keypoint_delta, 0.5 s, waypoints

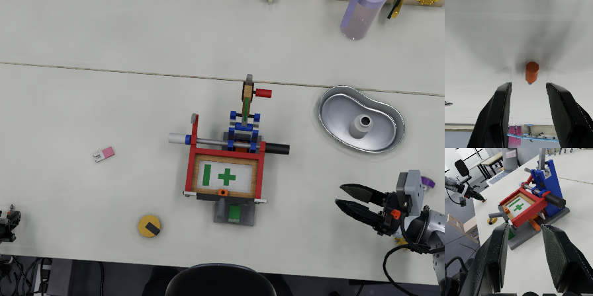R 200 783 155, -90 11 42, 42 46 78, 31. L -402 902 144, 3 87 49, -100 1 5, 33. Camera 925, 0 96 29, 100 0 0

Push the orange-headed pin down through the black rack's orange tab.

R500500500498498496502502504 L498511499494502496503501497
